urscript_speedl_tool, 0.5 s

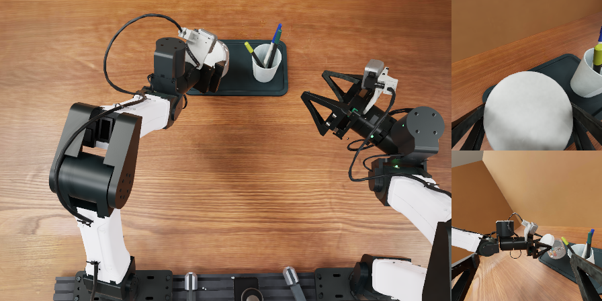R 167 624 336, -79 -5 61, 52 49 70, 93. L -45 792 504, 42 50 76, 87 2 -49, 84. Camera 881, 0 95 32, 100 0 0

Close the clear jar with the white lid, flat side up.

speedl(in_tool([0.000, 0.000, 0.000, 0.00, 0.00, 0.00]), a=5) # right
rq_move(0) # right
speedl(in_tool([0.002, 0.002, 0.001, 0.00, 0.00, 0.01]), a=5) # left
rq_move(136) # left
